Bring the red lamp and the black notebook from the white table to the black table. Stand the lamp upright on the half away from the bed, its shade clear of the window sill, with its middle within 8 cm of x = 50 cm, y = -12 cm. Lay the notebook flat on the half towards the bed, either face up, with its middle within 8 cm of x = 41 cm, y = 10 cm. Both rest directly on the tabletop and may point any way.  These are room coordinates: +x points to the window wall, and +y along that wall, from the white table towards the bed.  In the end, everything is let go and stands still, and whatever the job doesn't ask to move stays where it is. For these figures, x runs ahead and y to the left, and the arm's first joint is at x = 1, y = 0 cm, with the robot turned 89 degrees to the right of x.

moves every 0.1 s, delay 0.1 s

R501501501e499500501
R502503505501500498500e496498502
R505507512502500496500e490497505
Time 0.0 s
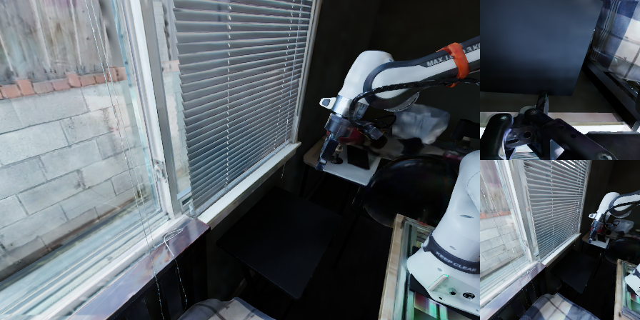C532 R566604403473595486463476410085e676501347

R509512521504500492500e483495509
R513517533506499489500e475493513
R516520543507500486500e467491518
R518524553508500483500e459490522
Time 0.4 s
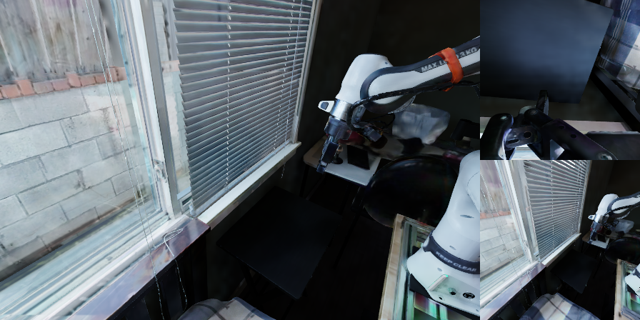C532 R570608407479597489463481409085e673501349

R522527560510500480500e451490527
R527530567511499477500e445492531
R532533573511499475500e440495535
R537534579512498473500e436498539
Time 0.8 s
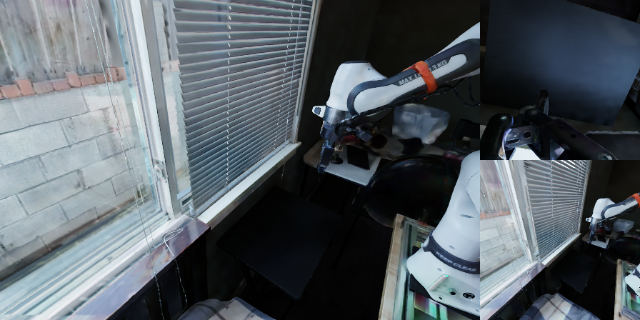C532 R578616422497600498463497407085e663498355

R543535584512497471500e433503543
R549535588513496468500e431508546
R554534591514495466500e430514549
R558533594514494465500e430521551
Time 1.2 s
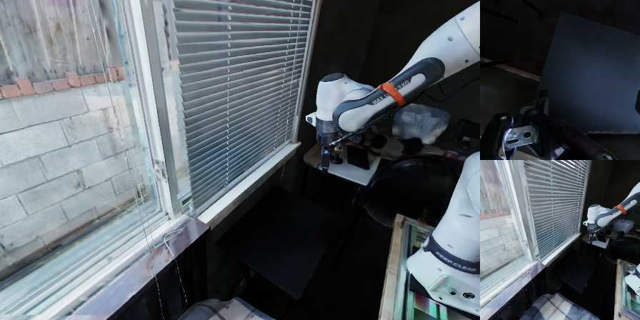C532 R592626444524596512469519407085e647499365

R560531595514493464500e431527553
R562528597514491463500e432534554
R561524597515489462500e434541553
R560521596515487462500e438547553
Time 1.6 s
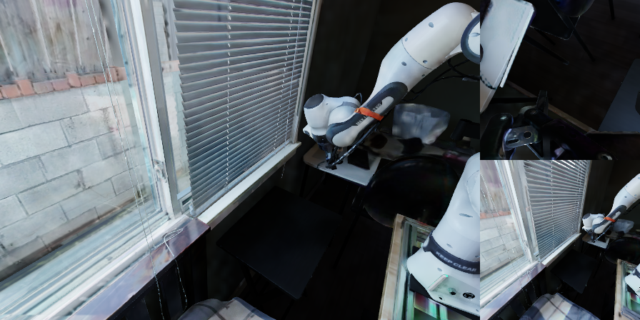C532 R612636469553580527489539408085e630505379

R558519595514485463500e442553552
R556517593513484463500e448558551
R551516590512482464500e453563549
R545516587510480464500e458566546
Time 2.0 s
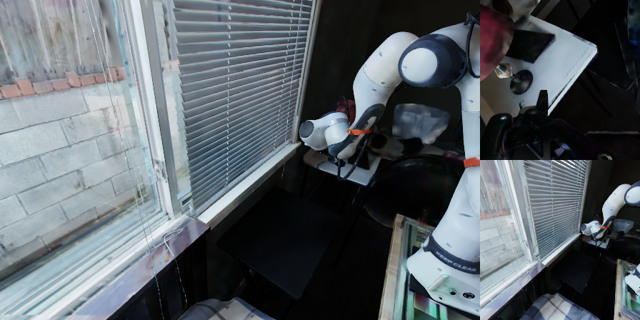C532 R631642494572553546520548414085e615518392

R539517583509479466500e464569543
R532518578508478467500e469570540
R526520572506477469500e475571536
R519522566504476471500e480570532
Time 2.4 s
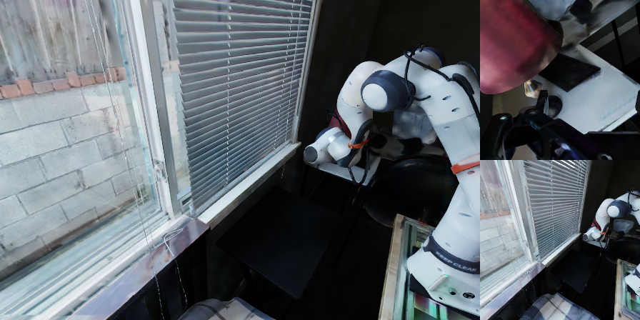C532 R645647515573525564553540425085e605535404

R514524560503476474500e485567528
R509526554502477476500e490564525
R506527548501478478500e494561521
R503528541500479481500e497556518
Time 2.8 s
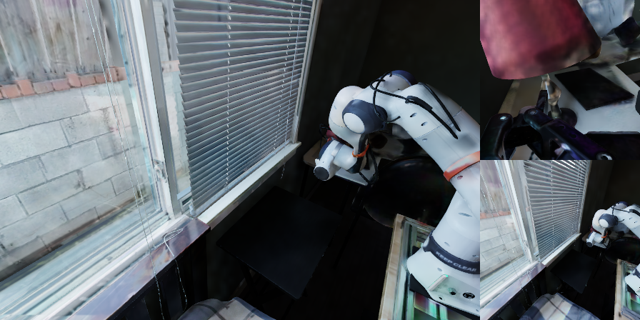C532 R651655529560507580577521440085e601552412

R500527535499481484500e499551515
R498525530499483487500e501544512
R497521525500486489500e502537510
R497516521500488492500e503529508
